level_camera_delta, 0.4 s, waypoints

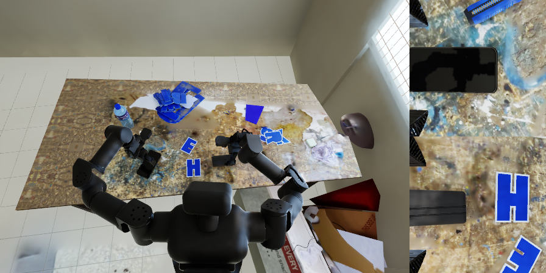R 103 1223 511, -34 94 -4, -9 0 100, 105. L -371 1234 484, -1 100 1, 92 1 -39, 105. Camera 1311, -1 88 47, 100 1 0

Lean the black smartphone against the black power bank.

R500500500500500500499 L503575496499501500500
